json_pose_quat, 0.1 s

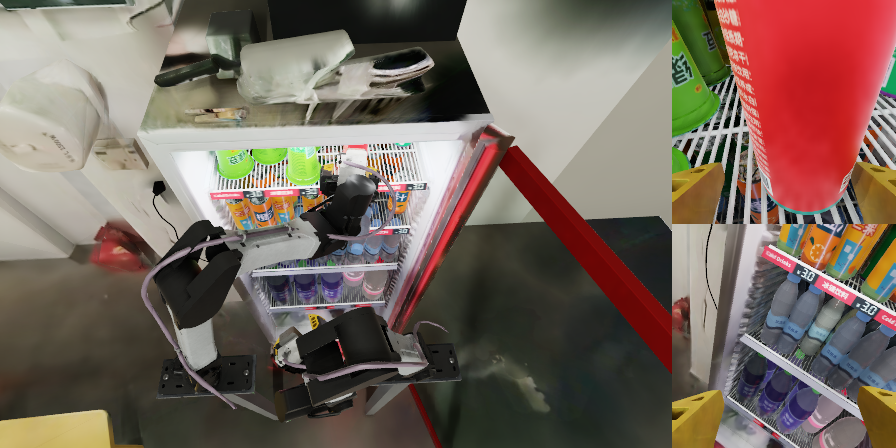R 95 32 -2, 91 35 -23, 42 -82 38, 80. L 393 -111 226, 97 -11 -19, -12 -99 -3, 75. Camera -151 -48 852, 53 -3 -84, -6 -100 0
{"right": {"position": [0.095, 0.032, -0.002], "rotation": [0.009, 0.728, 0.296, 0.618], "gripper": 0.080}, "left": {"position": [0.393, -0.111, 0.226], "rotation": [0.026, 0.770, -0.059, 0.634], "gripper": 0.075}}

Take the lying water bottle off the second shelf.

{"right": {"position": [0.095, 0.031, -0.002], "rotation": [0.009, 0.728, 0.295, 0.619]}, "left": {"position": [0.347, -0.112, 0.248], "rotation": [0.045, 0.760, -0.050, 0.646]}}
